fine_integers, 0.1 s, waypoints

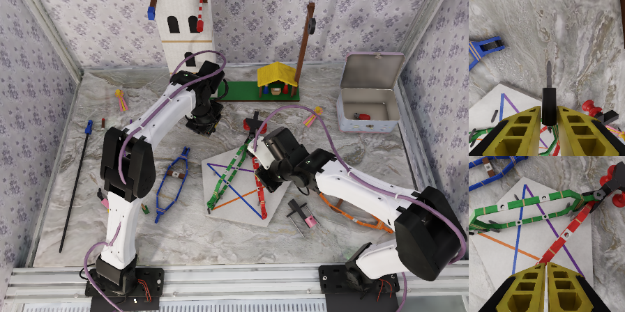R 267 -64 108, 37 40 -83, 73 -68 0, 0. L 420 82 99, 16 -11 -98, 83 -51 20, 15. Camera -152 2 953, 49 1 -87, -1 -100 -2
26667,-6415,10754,-25731,-11167,-7695,0,41973,8159,9879,25856,14407,1279,1485

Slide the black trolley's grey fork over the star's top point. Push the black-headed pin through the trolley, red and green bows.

26833,-6056,9390,-25664,-11061,-8051,0,41007,4666,12774,24187,14775,-1114,0
